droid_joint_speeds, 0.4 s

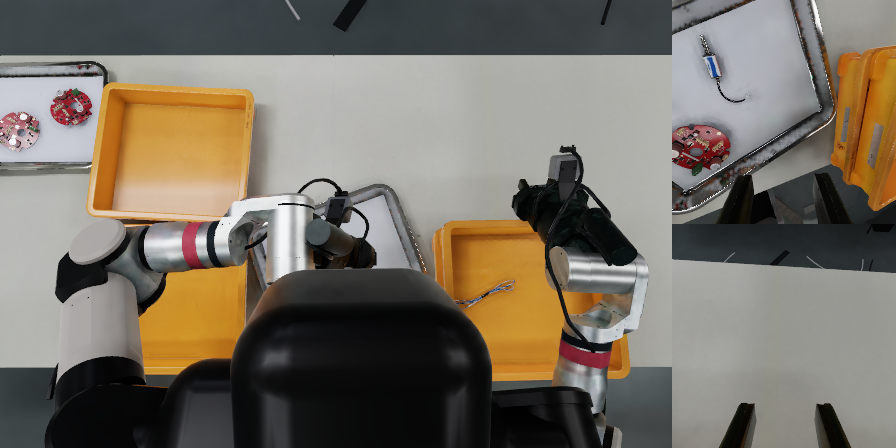R joints -4 -26 -25 -122 -35 64 -97, 364 -395 174, 70 -2 -71, 1 -100 3, 40. L joints -66 36 -57 -121 58 84 2, 221 -37 172, -6 -36 -93, 0 -93 36, 40. Camera 163 -9 998, 15 0 -99, -1 -100 0

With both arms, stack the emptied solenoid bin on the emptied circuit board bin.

[-0.86, 0.12, 0.57, 0.12, 0.45, 0.99, 0.60, 0.39, 0.13, 0.63, 0.26, 0.03, 0.17, -0.03, 0.50, 0.39]
